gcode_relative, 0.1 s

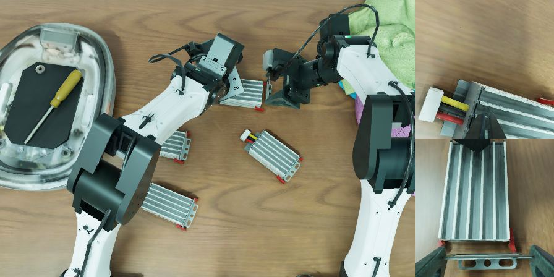R 461 -127 36, 8 68 -72, 99 -11 0, 64. L 463 -19 46, 46 -23 -86, 22 -91 36, 3. Camera 30 27 906, 33 -1 -94, 0 -100 1

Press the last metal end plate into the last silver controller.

T1 G91 G1 X-0.5 Y-0.1 Z-0.1 A0.1 B-0.1 C0.2 S49.9
T2 G91 G1 X0.0 Y0.0 Z0.0 A0.0 B0.0 C0.0 S3.6
